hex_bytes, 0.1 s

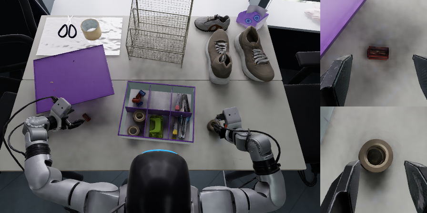R 244 784 277, -16 80 58, 97 4 22, 43. L -313 782 312, 48 71 52, 75 -2 -66, 60. Camera 851, 1 91 41, 100 -1 0

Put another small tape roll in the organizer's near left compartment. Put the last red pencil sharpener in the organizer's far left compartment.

80080080080080080072B8017FD8048008008003F1
